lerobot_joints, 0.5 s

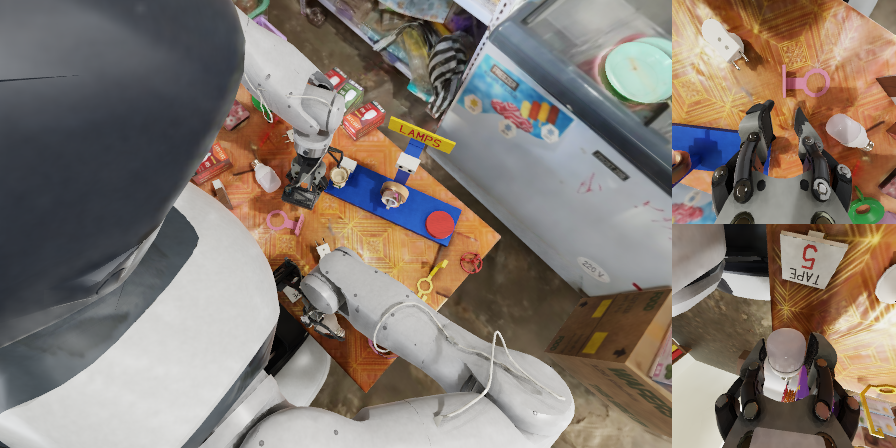R joints -9 -52 -31 -125 -23 0 68, 125 -125 64, -26 -1 -97, 96 6 -26, 56. L joints -11 -72 46 -83 85 -43 33, 291 90 89, -45 -23 -86, -46 89 0, 25. Camera 128 -177 925, 20 19 -96, 71 -71 1
{"right_j1.pos": -9.0, "right_j2.pos": -51.8, "right_j3.pos": -31.2, "right_j4.pos": -124.7, "right_j5.pos": -22.5, "right_j6.pos": 0.4, "right_j7.pos": 67.9, "right_grip.pos": 46, "left_j1.pos": -10.6, "left_j2.pos": -71.5, "left_j3.pos": 46.0, "left_j4.pos": -83.0, "left_j5.pos": 85.4, "left_j6.pos": -43.1, "left_j7.pos": 33.4, "left_grip.pos": 21}

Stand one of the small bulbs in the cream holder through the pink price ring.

{"right_j1.pos": -8.9, "right_j2.pos": -51.9, "right_j3.pos": -31.1, "right_j4.pos": -124.7, "right_j5.pos": -22.5, "right_j6.pos": 0.4, "right_j7.pos": 68.0, "right_grip.pos": 41, "left_j1.pos": -6.8, "left_j2.pos": -73.3, "left_j3.pos": 46.1, "left_j4.pos": -81.5, "left_j5.pos": 84.5, "left_j6.pos": -41.6, "left_j7.pos": 30.4, "left_grip.pos": 22}
